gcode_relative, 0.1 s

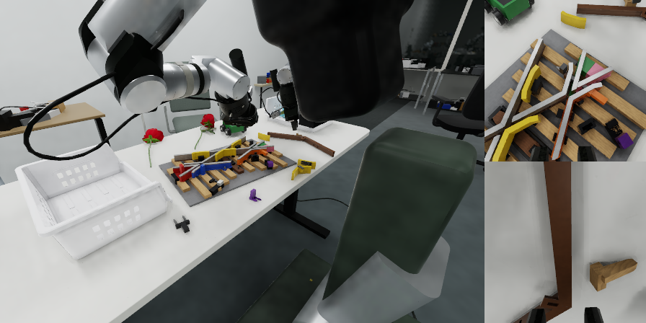R 263 -409 72, -21 -12 -97, 44 -90 2, 31. L 249 -29 182, 33 -59 -74, -87 -50 0, 23. Camera -295 509 447, 62 -62 -48, -70 -71 0

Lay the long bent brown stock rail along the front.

T1 G91 G1 X0.0 Y0.4 Z-0.8 A0.0 B0.0 C0.0 S30.8
T2 G91 G1 X0.0 Y0.0 Z0.0 A0.0 B0.0 C0.0 S23.5
